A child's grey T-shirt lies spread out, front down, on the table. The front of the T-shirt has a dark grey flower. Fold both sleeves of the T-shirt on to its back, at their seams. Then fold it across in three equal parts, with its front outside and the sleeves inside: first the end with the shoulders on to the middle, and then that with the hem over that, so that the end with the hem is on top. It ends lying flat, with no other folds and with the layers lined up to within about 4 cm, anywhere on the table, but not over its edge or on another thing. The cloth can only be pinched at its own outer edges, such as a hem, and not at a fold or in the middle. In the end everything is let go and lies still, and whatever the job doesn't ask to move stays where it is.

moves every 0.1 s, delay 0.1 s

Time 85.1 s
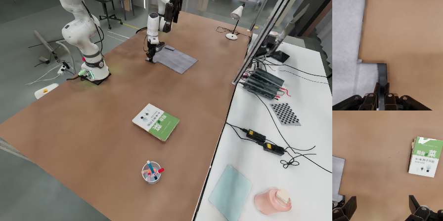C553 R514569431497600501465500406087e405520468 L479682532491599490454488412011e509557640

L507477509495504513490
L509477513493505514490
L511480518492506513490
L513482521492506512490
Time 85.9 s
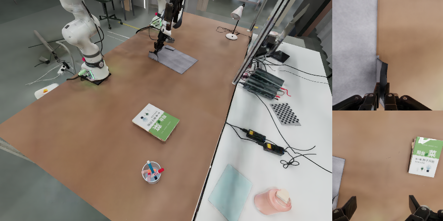C553 R514569431497600501465500406087e405520468 L491670545459587474449454427011e536548655

L510515519488506507490
L509515514488505506490
L506512509491504503490
L503509507494503501490
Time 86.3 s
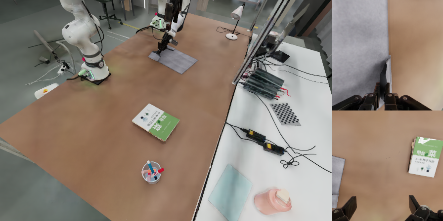C553 R514569431497600501465500406087e405520468 L495677551450579464448440440011e550554660

L501504503497502500529
L500501500498501500529
L501498501501497500528
L501496501504494500520
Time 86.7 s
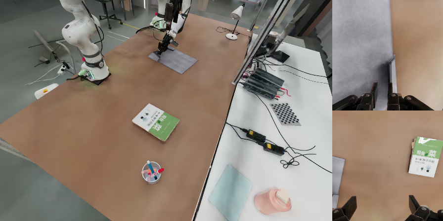C553 R514569431497600501465500406087e405520468 L496678552450578463448438441029e553556661

L501492503507490500511
L501490504509488501500
L501489508510486501500
L502489511510485501500
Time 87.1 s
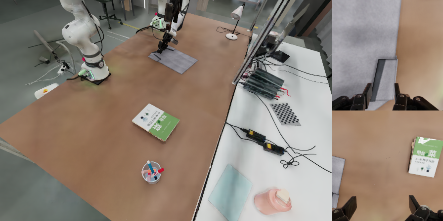C553 R514569431497600501465500406087e405520468 L496675553455582464461446426040e547549662

L500490513510485501500
L498491513511485501500
L498494514511485501500
L497495514511485501500
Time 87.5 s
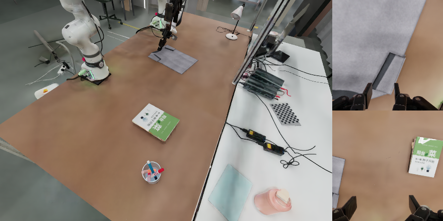C553 R514569431497600501465500406087e405520468 L496671558461586467480458412040e537540664

L496497516510485501500
L496498516510485501500
L496499515511484501500
L495500515511484501500
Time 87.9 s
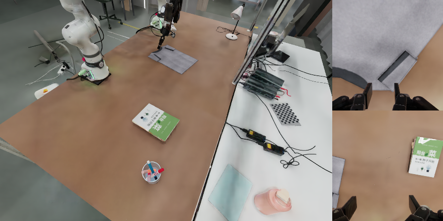C553 R514569431497600501465500406087e405520468 L494670565466590472503472404040e528534665

L495502514510485501500
L495503515510485501500
L496505515511485502500
L495505513511485502500
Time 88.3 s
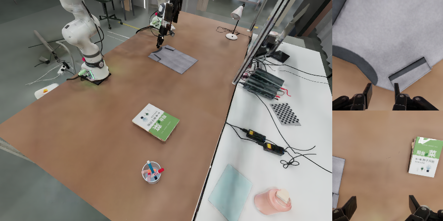C553 R514569431497600501465500406087e405520468 L492672570469593479526487404040e521531666

L495507512511485501500
L496508511510486501500
L498505507506492500500
L500505504505493500500
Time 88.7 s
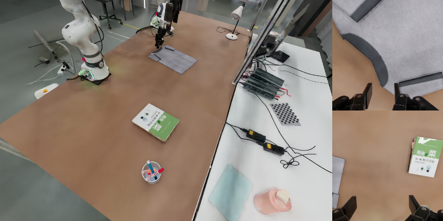C553 R514569431497600501465500406087e405520468 L490675575471595486543500410040e517531665

L500506504506492501500
L497507504506492501500
L499506502504494501500
L500506501504494500500
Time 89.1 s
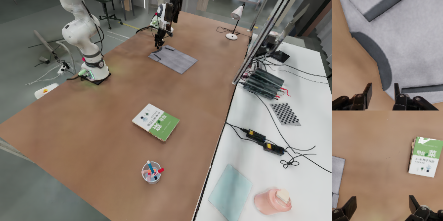C553 R514569431497600501465500406087e405520468 L490677576471595489553507415040e516531664

L499506501505493501500
L498507500505493501500
L499505500503496500500
hold
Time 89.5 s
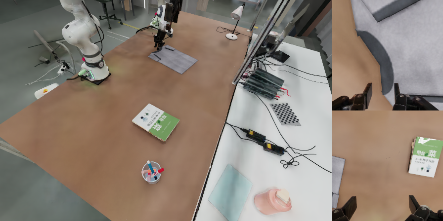C553 R514569431497600501465500406087e405520468 L489680576471595492560512421040e515532662

hold
hold
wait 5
L501504502
L501507503
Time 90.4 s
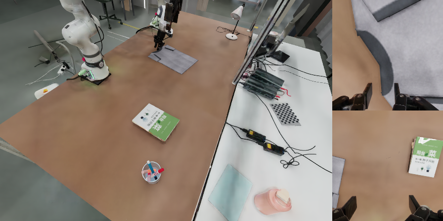C553 R514569431497600501465500406087e405520468 L489680577471596493560512421040e515533662

L501509503
L501508502500499501500
L501507502
L501507502
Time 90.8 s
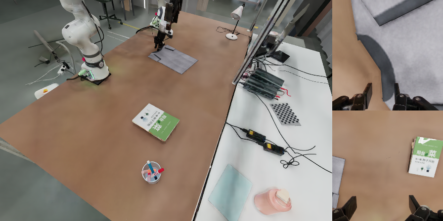C553 R514569431497600501465500406087e405520468 L490683578471595493560513421040e516534661

L499505500
L499503499499499500460
L499501499499499500460
L499502500499500500463
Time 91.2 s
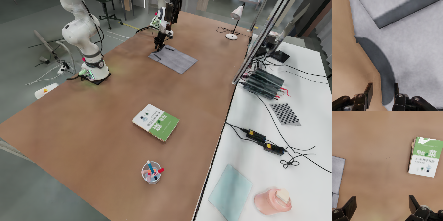C553 R514569431497600501465500406087e405520468 L490684578471595493561512422028e516534660

L499501500500500500472
L499501499500500500481
L499501499500500500489
L500501499500500500490
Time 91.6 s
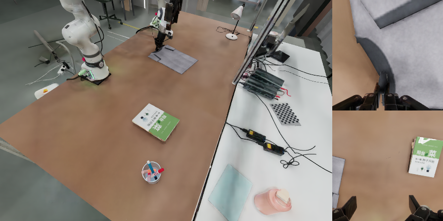C553 R514569431497600501465500406087e405520468 L490684579471595493561512422011e516534660

L500501499500500500490
L500500499
L499495499499500501490
L500490499498499502490
L502480499497499504490
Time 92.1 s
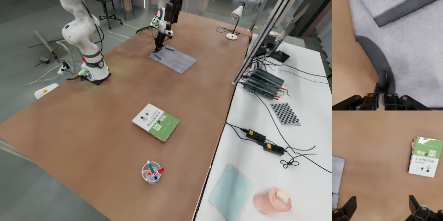C553 R514569431497600501465500406087e405520468 L490683578470595491561512422011e517533661

L504474500496499505490
L506470498497499507490
L507470497499499508490
L510470494500498509490
